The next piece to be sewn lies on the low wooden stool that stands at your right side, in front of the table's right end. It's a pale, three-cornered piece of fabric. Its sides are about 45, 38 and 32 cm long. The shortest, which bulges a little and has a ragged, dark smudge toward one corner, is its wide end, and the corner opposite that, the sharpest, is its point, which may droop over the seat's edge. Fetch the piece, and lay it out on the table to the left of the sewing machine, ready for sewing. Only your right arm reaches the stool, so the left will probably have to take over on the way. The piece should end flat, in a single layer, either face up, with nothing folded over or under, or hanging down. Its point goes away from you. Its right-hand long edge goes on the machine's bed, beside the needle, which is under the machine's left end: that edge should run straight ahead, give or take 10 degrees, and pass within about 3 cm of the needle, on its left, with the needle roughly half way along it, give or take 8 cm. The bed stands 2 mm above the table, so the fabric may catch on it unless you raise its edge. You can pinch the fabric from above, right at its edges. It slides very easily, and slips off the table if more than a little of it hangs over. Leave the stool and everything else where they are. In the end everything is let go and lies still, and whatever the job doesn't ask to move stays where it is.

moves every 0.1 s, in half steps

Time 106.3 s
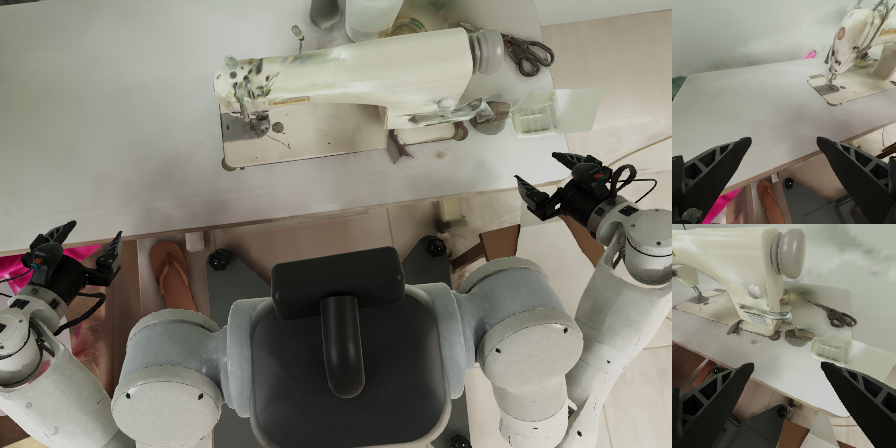C579 R585745325456559567584502554083e576722215 L390745296519558579597499477083e436720192

R502506490501494496500 L499500494
R504512480502490492500 L498502489
R508518473500490490500 L499504485
R506518473501488488500e521464470 L499504485
R505514477500490492500e525460469 L499502487e498482481
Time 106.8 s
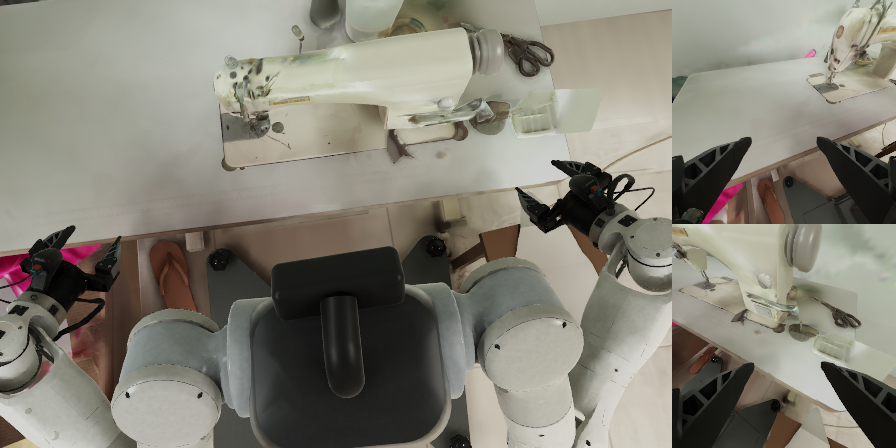C579 R585748321454561565579495561083e577718211 L390745293519557580597499477083e437720190

R505518475498490491495 L499502487e496480481
R505518475500488490495 L497504485
R505518475500488490500 L497502485
R505518475500488490500e513468478 L499502485
R505514477502490492500e515464477 L499504487
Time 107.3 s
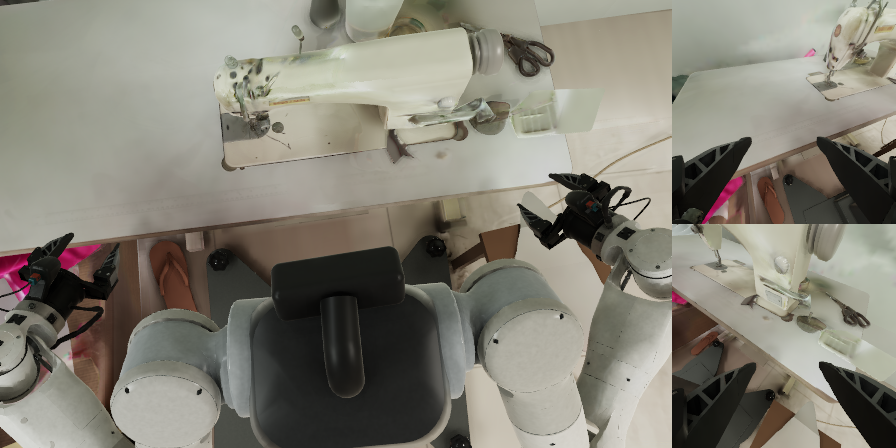C579 R587751315453564560571487569078e580711207 L389745290519558579597499477083e437717187

R505516475500490492500 L499504487e499484485
R505518475500490490500 L499502485e499482484
R505518475500488490500 L498504483
R504518472500488490500e510472484 L497502485
R505514478500490492500e512470484 L499504487
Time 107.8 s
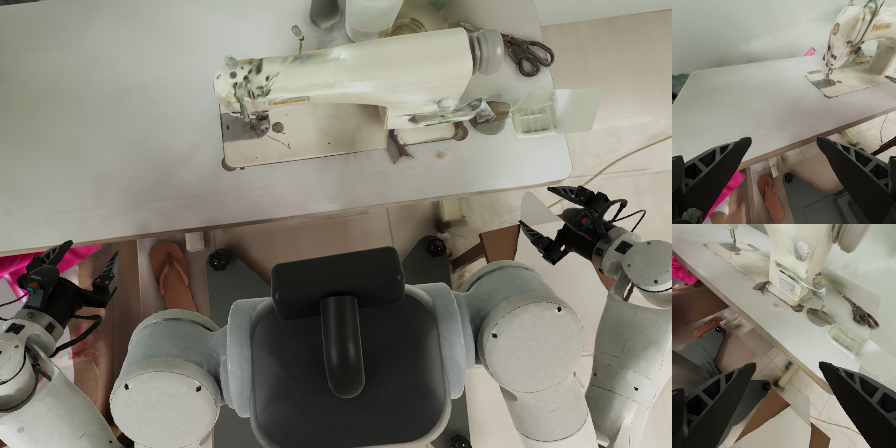C579 R588755309453568556562480576078e581706203 L389746287519558579597499477083e438714185

R503516476500490492495 L499502487
R505516477502488490495 L499502485
R505518475500488490500 L497504485e501482486
R505518475500488490500 L497504485e499480484
R503516478500492492500e504478489 L499504487
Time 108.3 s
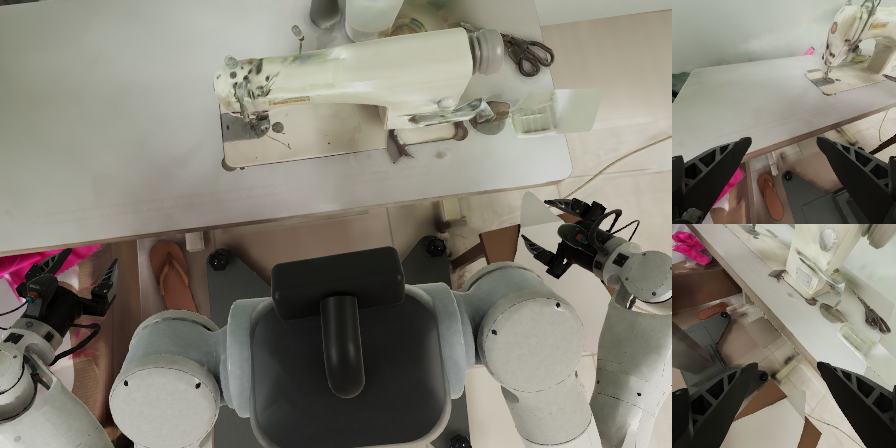C579 R589759303453571552551473582074e582703201 L389747283519558579597499477083e438712183

R503516478500492492500e504478489 L499502487
R504518474500486490500 L497502485
R503518476502486490500 L498504483
R505518475502488490500 L499502485
R504514480500492492500 L499502487e499484487
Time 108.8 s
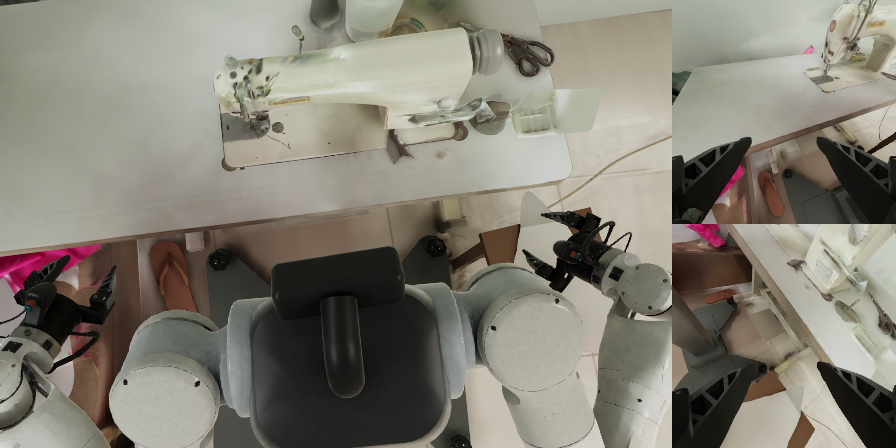C579 R590763297454575548539468586074e581699199 L388747280519557580597499477083e439710181

R504516480500492492494 L499502487e499482487
R503518478502488490494 L497504485
R503520476502488490500 L497502485
R503518476502488490500 L497502485
R502514480499492494500 L499502487
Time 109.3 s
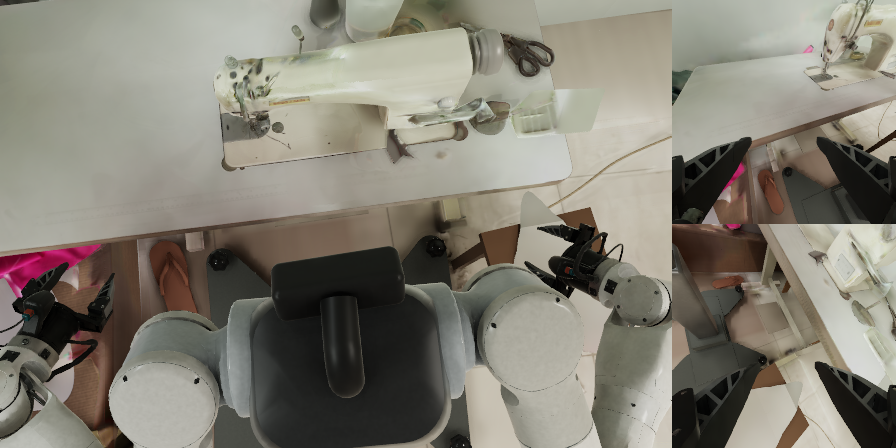C579 R591767292456578545527464589068e580698197 L387747277519558579597499477083e440708179

R504516480499492494500 L499502487
R505518478502488490500 L499504485e501482488
R503520476502488490500 L499504484e499480487
R503520476500488490500 L498504483
R504516482500492492500 L498502489
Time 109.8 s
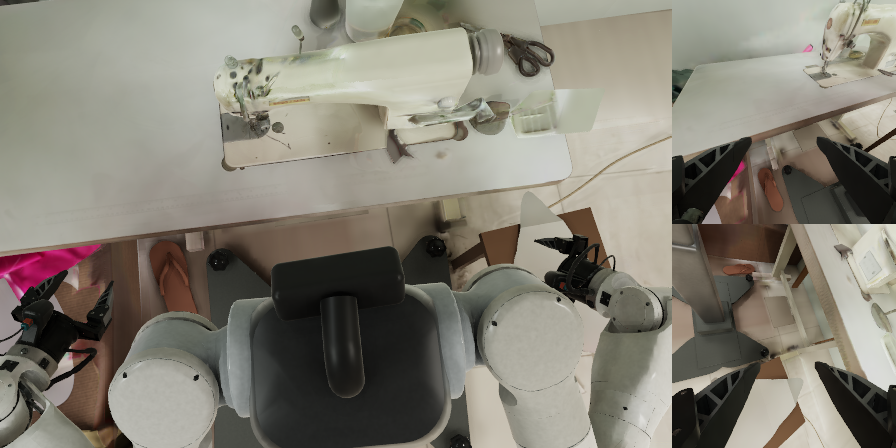C579 R592772287459581541513461591068e578698196 L387748274519558579597499477083e440705178

R503516484502492492495 L499502487
R502518480502488490495 L499502485
R503520478502488490500 L498502483
R502520480502488490500 L498502483e498480489
R501516486501492494500 L499502487e496480489
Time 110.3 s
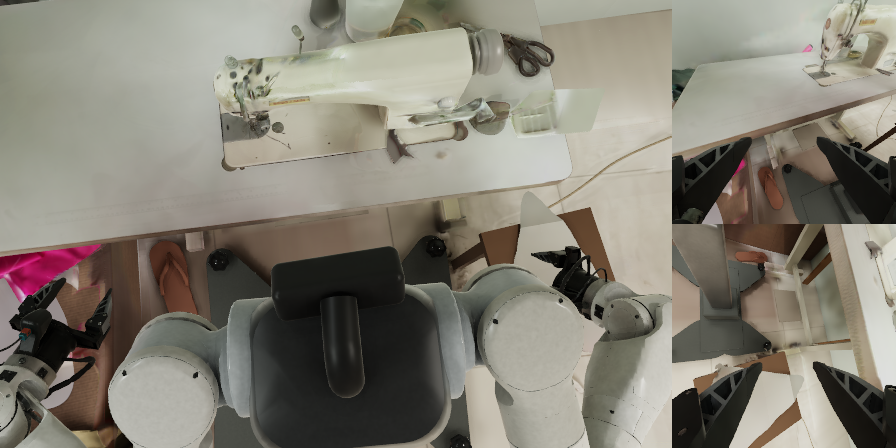C579 R593777282462584538500459591064e574698195 L387748270519557580597499477083e441703176

R501514488501492494500 L499504487
R503518484502490490500 L499504487
R502522482502488490500 L497504485
R501522484502488490500e499488494 L497502485
R500514490503492495500e511478494 L499502487e498482491
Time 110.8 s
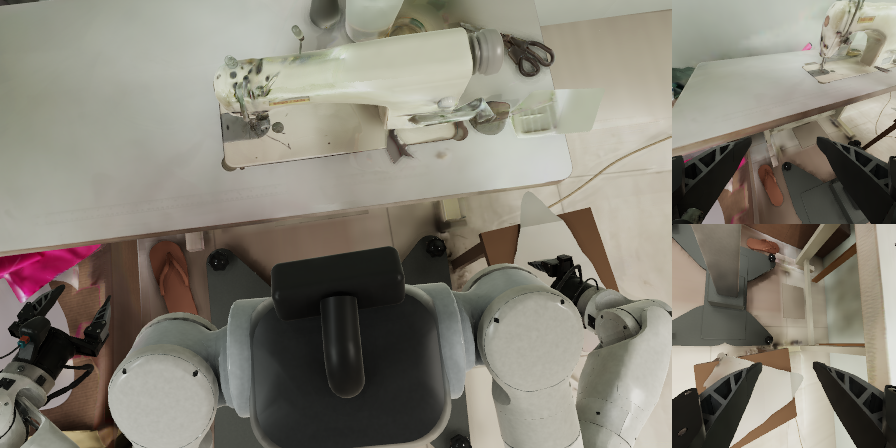C579 R593781278466587536487457590064e572699194 L386749267519557580597499477083e442701175

R500516482499490494494 L499502487e498480491
R502522480500488490494 L499504485
R502524482502488490500 L497502485
R501522484502488490500e508482493 L498502483
R500514490502492492500e526466493 L499502487
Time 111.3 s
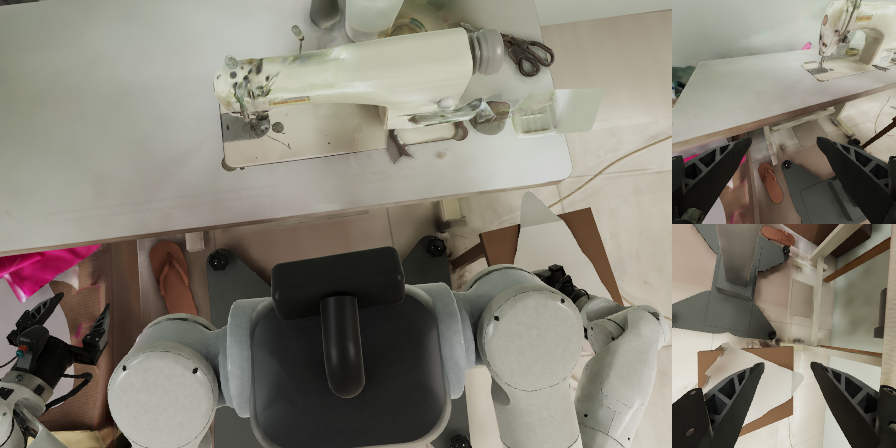C579 R594786274470589534474458587058e571697193 L386749264519558579597499477083e442698174

R498518479499490494500 L499502487
R500522482502488492500 L499502485e499484494
R501524484502488490500e511482496 L498502483e499484494
R501524486502488490500e525470497 L498504483
R500518480497490493500 L498502489
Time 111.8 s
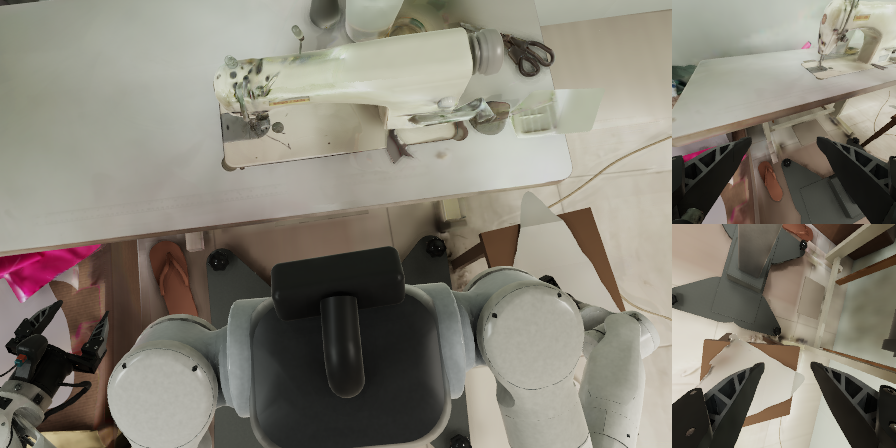C579 R595791270474591532461460583058e574692192 L385750261519558579597499477083e442696173

R499518484499490494495 L498502489
R501522486502488490495e520478500 L499502485
R499526484502488490500e524474501 L498502483
R499526475498486489500 L498502483
R499518484499490494500 L499502487
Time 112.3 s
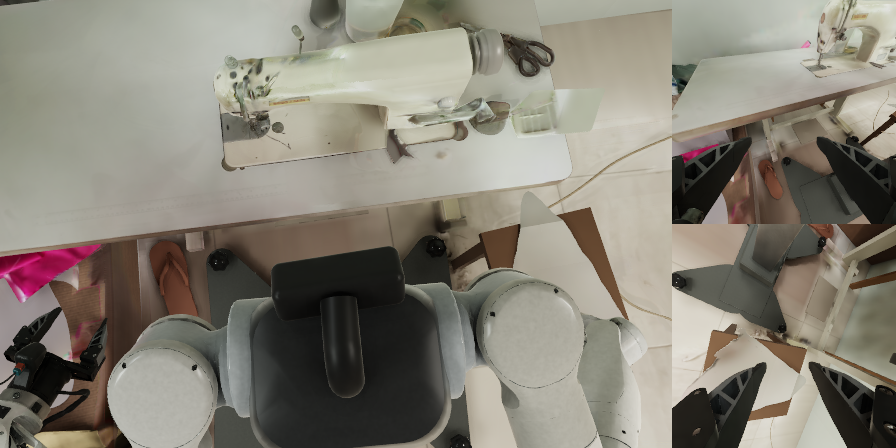C579 R595797266479593531449463578054e577689192 L385750257519558579597499477083e443696173

R501518488501490494500 L499502487
R503522486502488490500 L499502485
R499526484500488490500 L498502483e499486494
R501526484500488490500 L498502483e497486493
R501518488502490492500 L498504489
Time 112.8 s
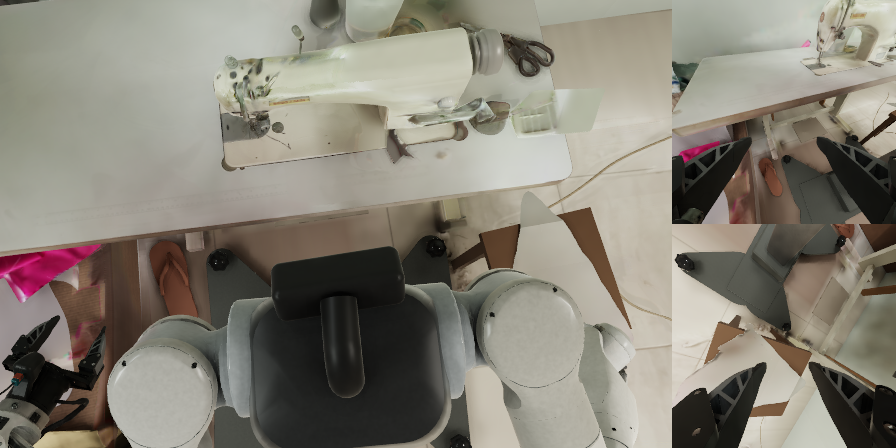C579 R596802264484594531438466571054e578689192 L384751254519558579597499477083e443694172

R501518486502490492494 L498502489
R501524486500488490494 L499502487
R499526484500488490500e488514499 L497502485
R499526485502488490500e486516499 L498502483
R500520492501492494500 L499502487
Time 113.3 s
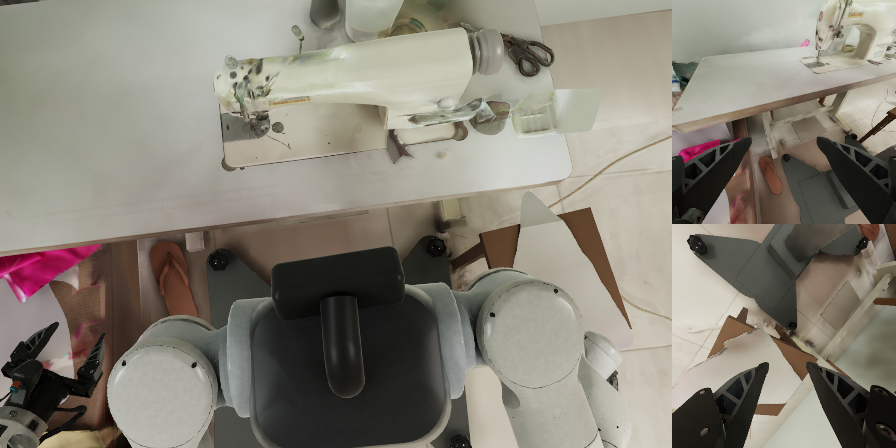C579 R597808260490595530428472563048e577690192 L384751251519558579597499477083e443693172

R500520492501490494500 L499502487
R502524492502488490500 L499502485
R499526487502488490500e490514500 L498502483
R498526489502488490500e489516502 L498502483
R500520492501492494500 L499502487e497486495
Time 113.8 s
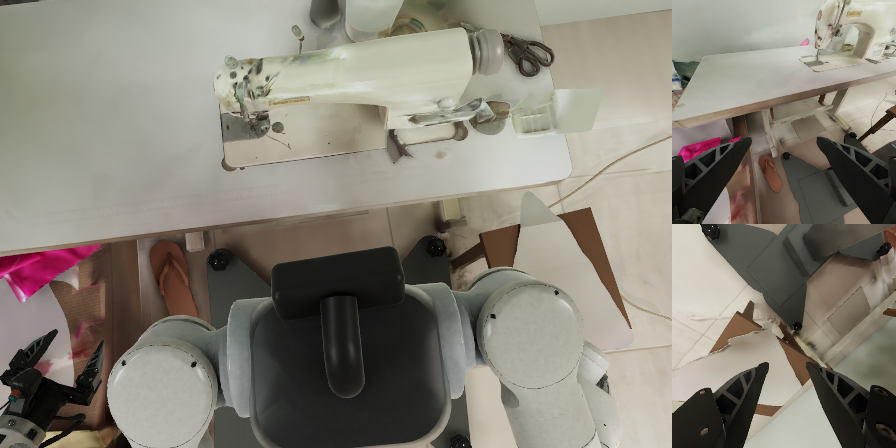C579 R597814257495595531420477555048e576692193 L384752248519557580597499477083e444693171

R498520491501490494495 L499502487e497486495
R502524490502488490495 L499502485
R498528489502488490500 L497502485
R500528490502488490500 L497502485
R499522494502490492500 L498502489
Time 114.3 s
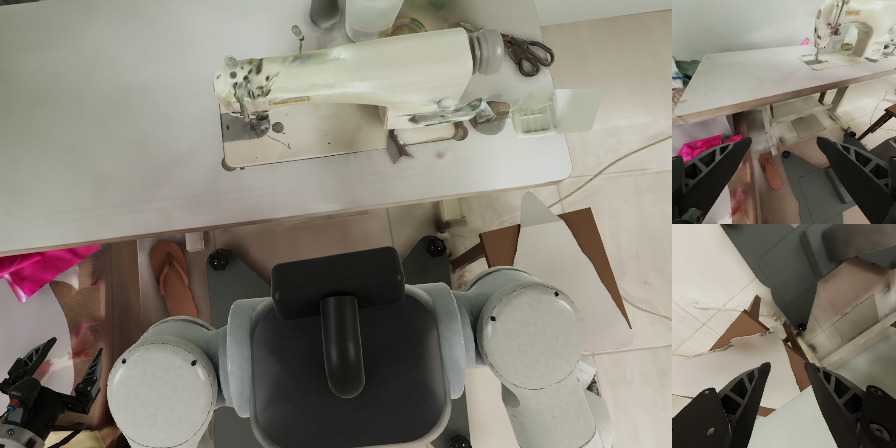C579 R598820254500595533413484546044e577694194 L383752245519558579597499477083e444691171

R499520494499490494500e491514502 L498500489
R499520494502490492500e491516502 L499500487
R500520492502492492500 L499502487
R498520489499492494500 L499502487
R499518494501492494500 L498500489
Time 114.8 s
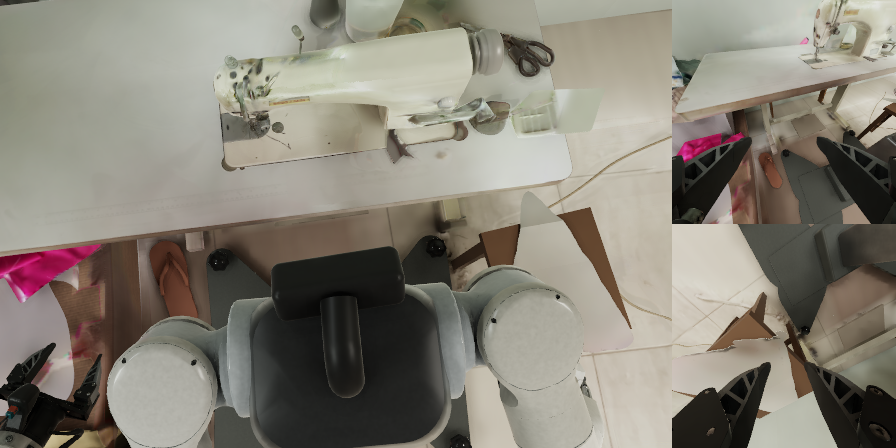C579 R598825252503594533408490538044e576697195 L383753242519558579597499477083e444691171

R501516496501492494500 L498500489
R499514496501494496500 L500500492
R500512498501494496494 L500502492e497488497
R500512498501494496494 L500502492e495488497
R500510498501496496500 L499502494
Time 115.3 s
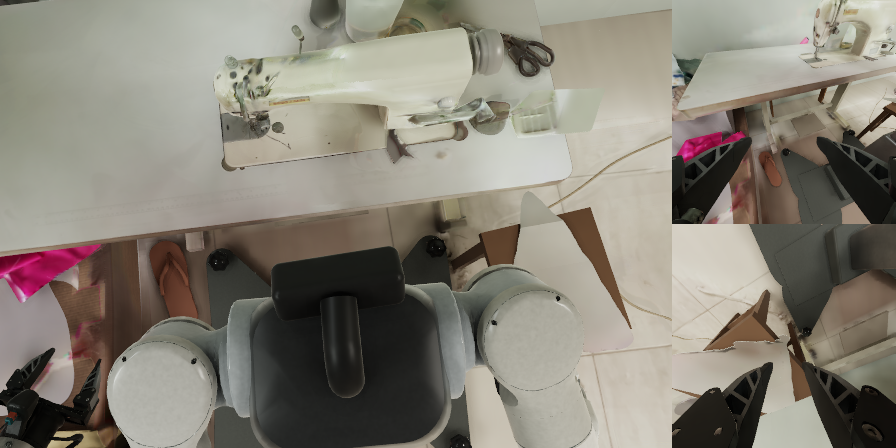C579 R598828251505594534406493533038e576699196 L383753240519558579597499477083e444689170

R500510498501496496500 L499500496
R500510498501496496500 L499500496
R500510498501496496500 L499500496
R500508498 L499500496
R498506498500496498500 L499500496
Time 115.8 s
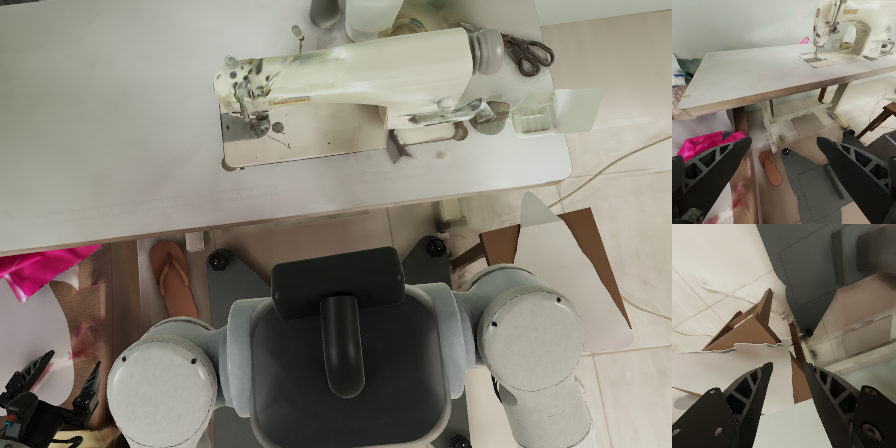C579 R598830250507593535405496530038e576700196 L382753239519558579597499477083e443689170

R500506500 L499500496
R500508500500496498500 L499500496
R500508500 L499500496
R500508498501496496500
R500506498 L499498496
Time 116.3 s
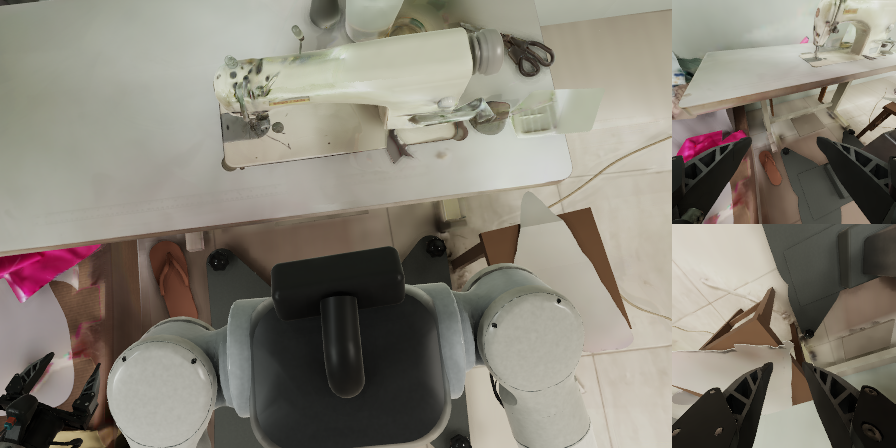C579 R598832250508593536404498527038e576701197 L382753238519558579597499477083e443689170

R498506498500498498500 L499498496
R500508500500496498500 L499500496
R500508500
R500504500
hold
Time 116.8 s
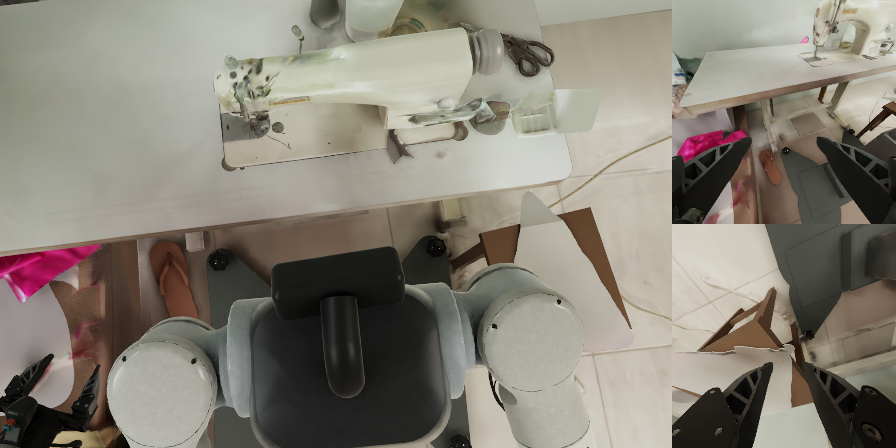C579 R598833249509593536403499525038e576702198 L382753238519558579597499477083e443689170

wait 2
R500510508
R501520515500498498500
R501524516
R501522515
R501520513
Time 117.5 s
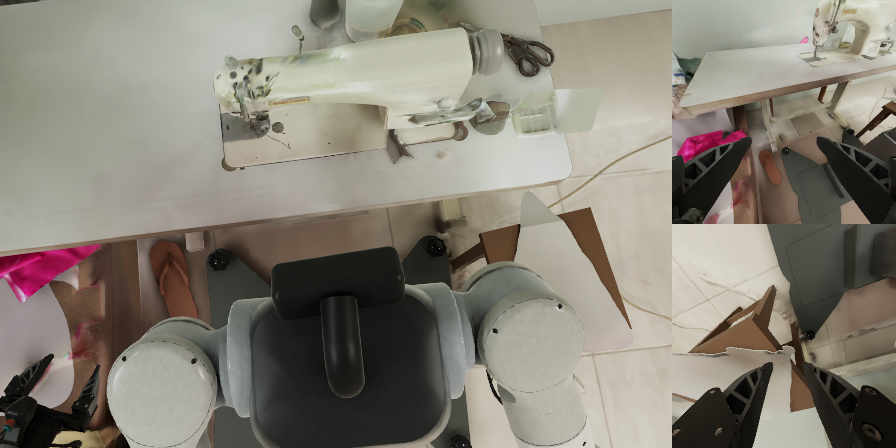C579 R599838252509593536403500524038e576706200 L382753238519558579597499477083e443689170

R500512508
R501510506500498500500
R500512508
R502514511
R500512510
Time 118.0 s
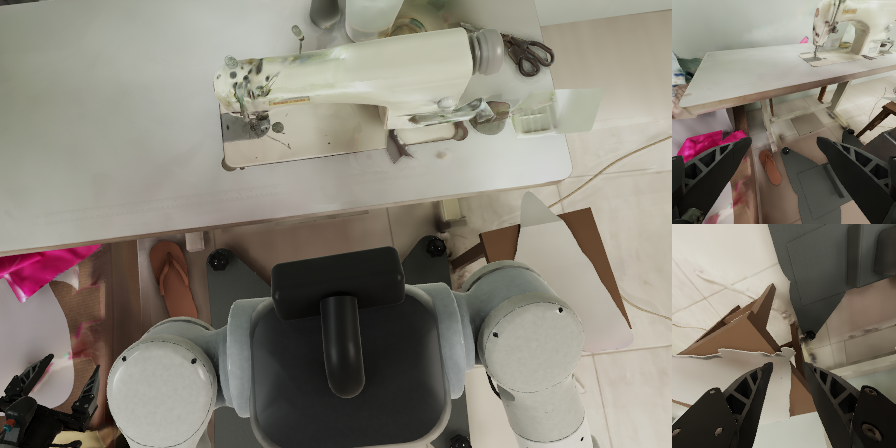C579 R599841254509593536403500523038e576709203 L382753238519558579597499477083e443689170

R500512508
R501510506
R501510506500498500500
R501508506
R501508506
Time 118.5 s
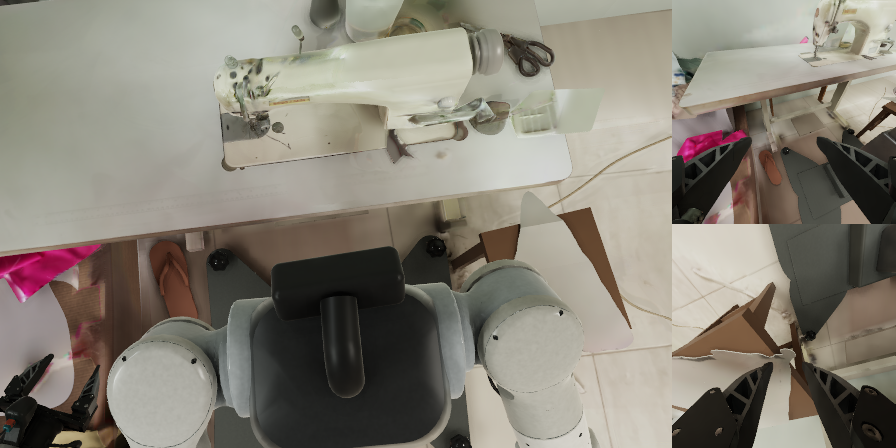C579 R599843256509593536403500522038e576712205 L382753238519558579597499477083e443689170

R501506504
R499506504
R500504502
R500504502
R500506500
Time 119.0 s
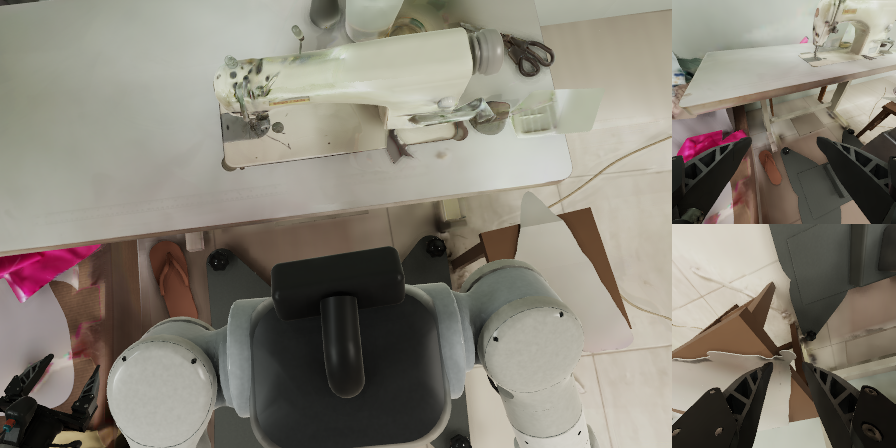C579 R599845256509593536403500522038e576713206 L382753238519558579597499477083e443689170

R500508500
R500508500
R500506500
R500506500
R500508500
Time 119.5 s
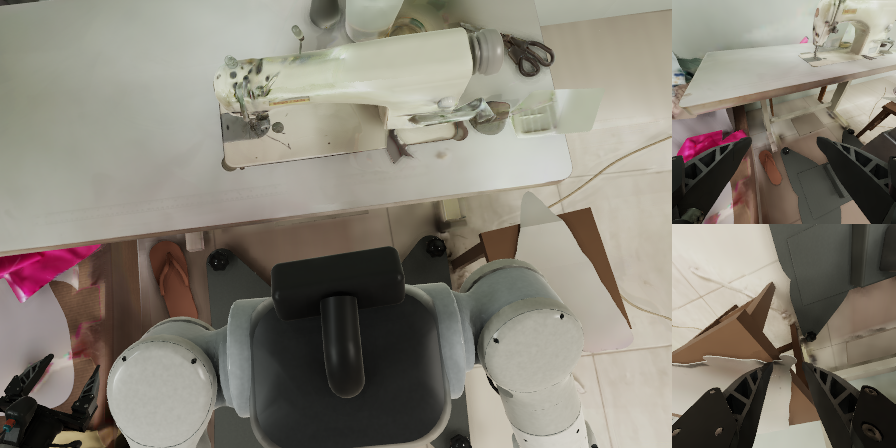C579 R599846256509593536403500522038e576714207 L382753238519558579597499477083e443689170

R500508502
R500506502
R500502500500498500463
R500500500500498500463
R498502498500500500477
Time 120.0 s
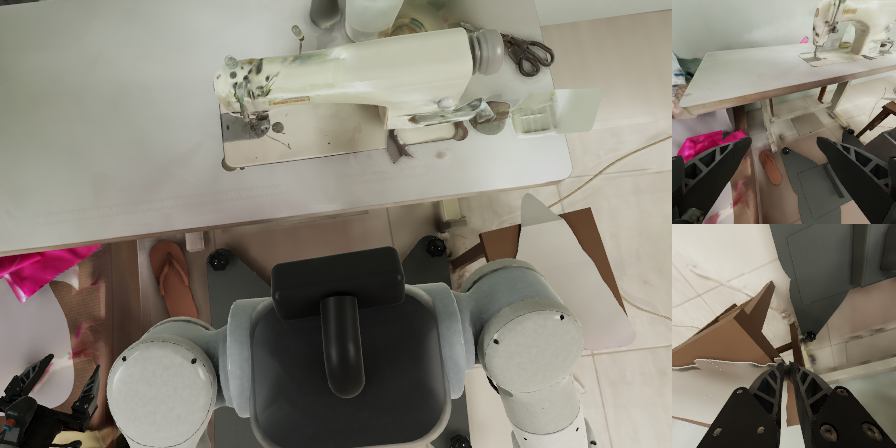C579 R599847257508593537402500521009e576715208 L382753238519558579597499477083e443689170

R500502498500502500493
R500500498500500500493
R498500498500500500493
hold
hold
hold
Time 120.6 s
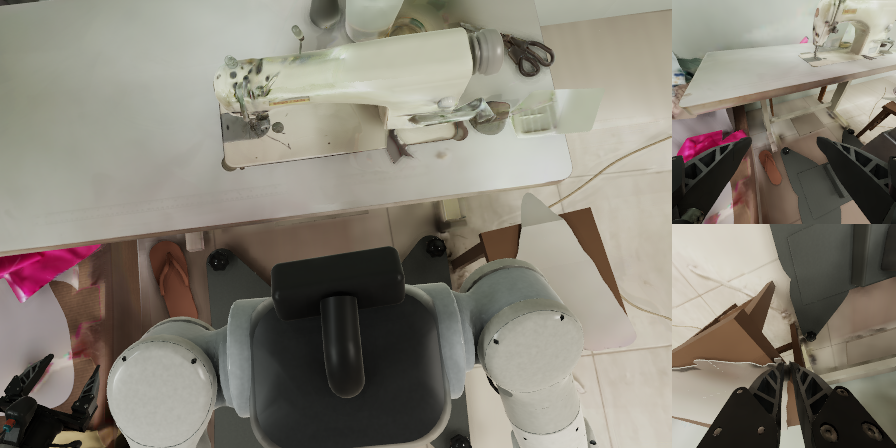C579 R599847257508593537402500522009e576715208 L382753238519558579597499477083e443689170

hold
hold
hold
hold
hold
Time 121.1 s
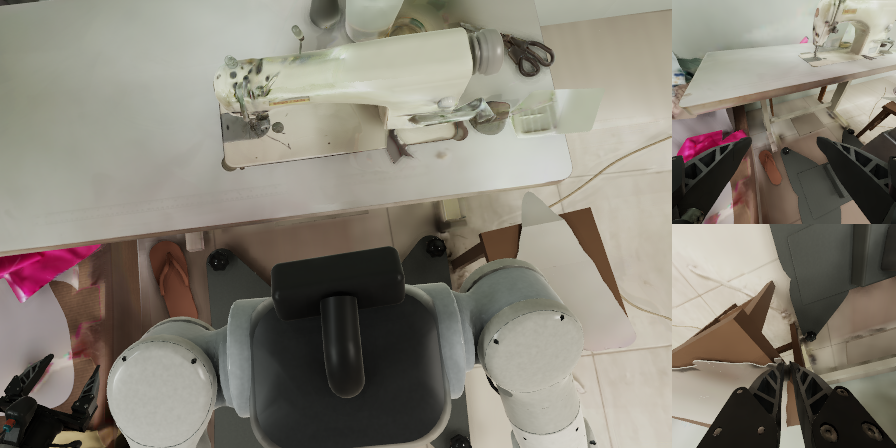C579 R599847257508593537402500522009e576715208 L382753238519558579597499477083e443689170

R498488498496504501493
R497476497492506500493
R498470500494506499493
R498470502496506499493
R498470500494506499493
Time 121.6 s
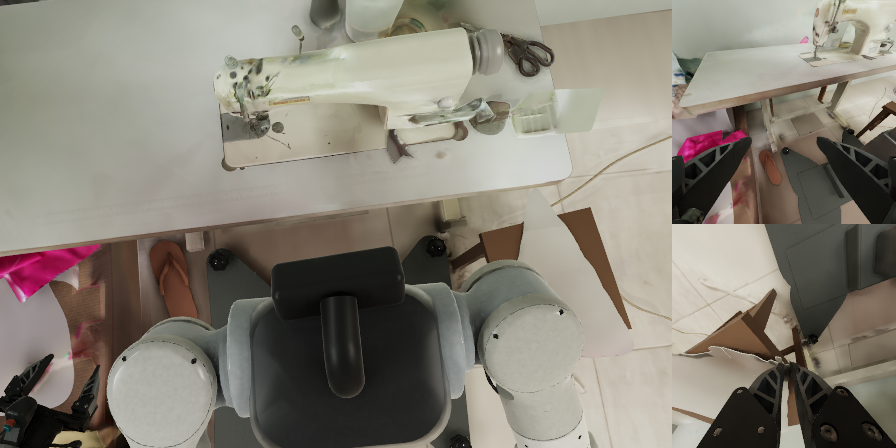C579 R598842255510595530404502527009e576710203 L382753238519558579597499477083e443689170

R500468502494506499493
R498468502494506499493
R498474502494506499493
R496474501494506499493
R495472503494506499493
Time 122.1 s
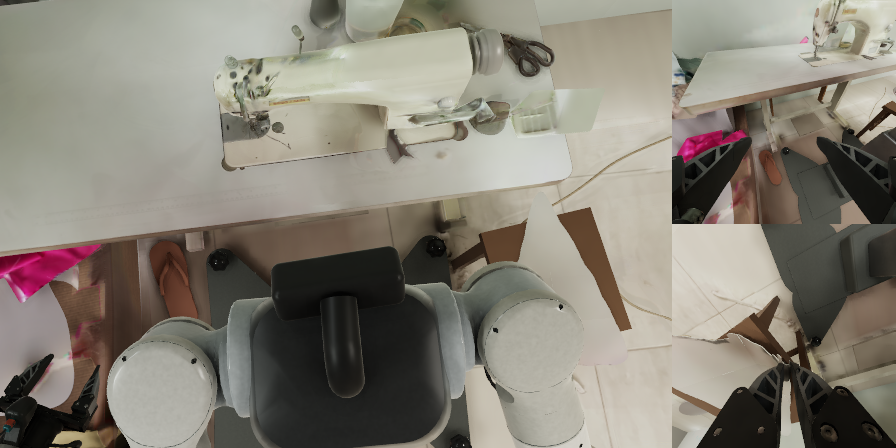C579 R597835254513596523405505532009e575706199 L382753238519558579597499477083e443689170

R493470503494508501493
R493470503494508501493
R495470503494508499493
R495470503494508499493e502484490
R493472503494506501493e504486493
